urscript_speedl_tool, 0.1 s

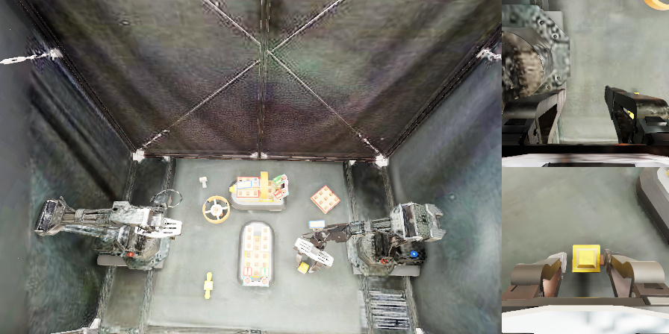R 210 1182 139, -26 86 -43, -85 1 52, 45. L -308 1028 226, 1 100 0, 100 -1 -3, 45. Camera 1228, 0 90 44, 100 0 0

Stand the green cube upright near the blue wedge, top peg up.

speedl(in_tool([0.000, 0.000, 0.000, 0.00, 0.00, 0.00]), a=5) # right
rq_move(36) # right
speedl(in_tool([0.000, 0.000, 0.000, 0.00, 0.00, 0.00]), a=5) # left
rq_move(34) # left
